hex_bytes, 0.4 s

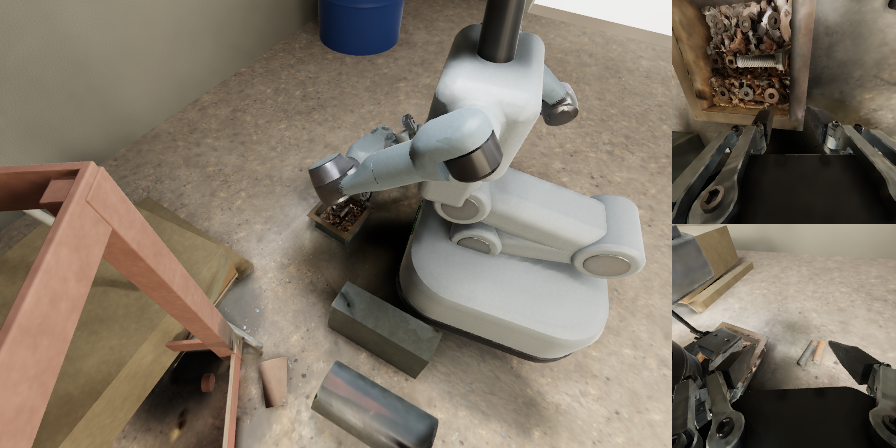R 117 927 979, -79 58 19, 22 -2 98, 101. L 117 1054 833, -12 99 -12, 56 17 81, 45. Camera 1158, 0 82 57, 100 0 0

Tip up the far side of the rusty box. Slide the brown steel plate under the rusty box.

7FD7F98008008008000008373626AF7B77485BE265
